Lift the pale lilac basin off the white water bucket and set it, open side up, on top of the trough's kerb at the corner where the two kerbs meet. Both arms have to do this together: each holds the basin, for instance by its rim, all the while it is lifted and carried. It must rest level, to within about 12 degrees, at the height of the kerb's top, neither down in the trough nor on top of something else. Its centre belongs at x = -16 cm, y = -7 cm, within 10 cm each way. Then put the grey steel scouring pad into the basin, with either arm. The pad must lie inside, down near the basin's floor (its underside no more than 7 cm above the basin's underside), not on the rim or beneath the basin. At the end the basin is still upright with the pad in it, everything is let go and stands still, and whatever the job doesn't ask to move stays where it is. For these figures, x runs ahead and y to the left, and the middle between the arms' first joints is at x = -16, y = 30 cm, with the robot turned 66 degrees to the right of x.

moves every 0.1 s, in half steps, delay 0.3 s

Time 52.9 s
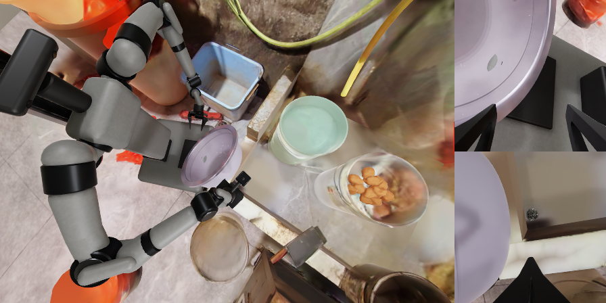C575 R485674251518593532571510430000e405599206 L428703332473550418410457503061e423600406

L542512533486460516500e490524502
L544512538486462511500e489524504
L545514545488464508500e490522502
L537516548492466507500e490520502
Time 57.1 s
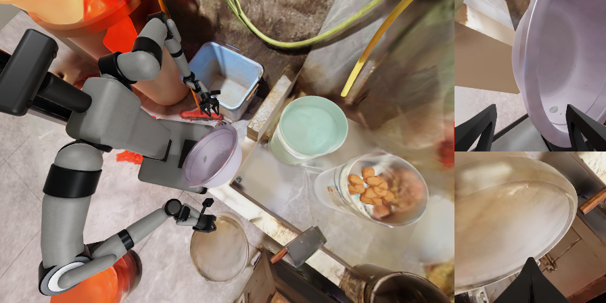C575 R460695202546576455588453510000e386596203 L455709355538525411439434456061e418613407

R451498530483460503500e472482503
R448498538486460502500e474482504
R442500546488462503500e476482504
R444498551490462502500e478484505
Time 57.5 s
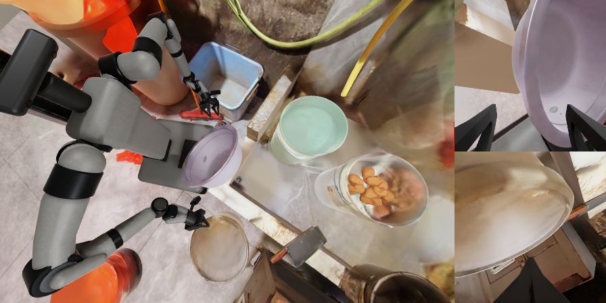C575 R452695206559569459580456541000e381593203 L455709355538525411439434456061e418613407

R445494554492462503500e478482505
R441494557492464503500e480480506
R438494559495464502500e482482505
R439492560497466503500e482482505
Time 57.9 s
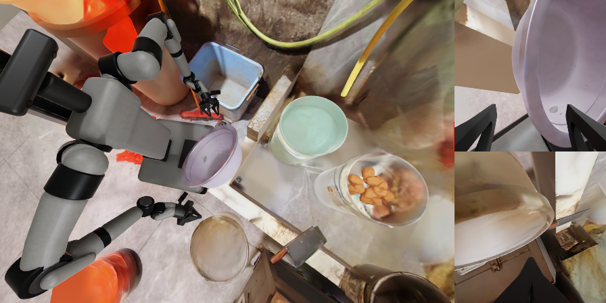C575 R442694217569566471565461566000e377590204 L455709355538525411439434456061e418613407

R443490557497468503500e482482505
R439490560498470504500e484482506
R438492558500472504500e486484507
R445490554501474503500e489484506
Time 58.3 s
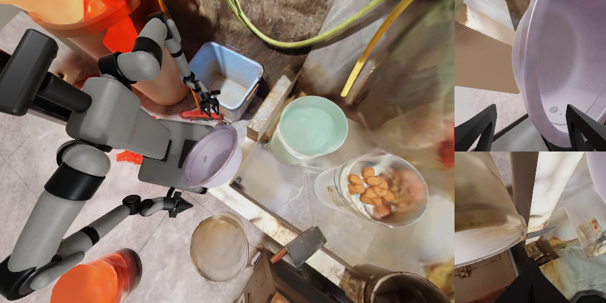C575 R431691230575565488545463581000e373587205 L455709355538525411439434456061e418613407

R452486553502476501500e489486506
R454486547501478503500e490486507
R458488540501480503500e491484505
R462488535502484501500e493488506
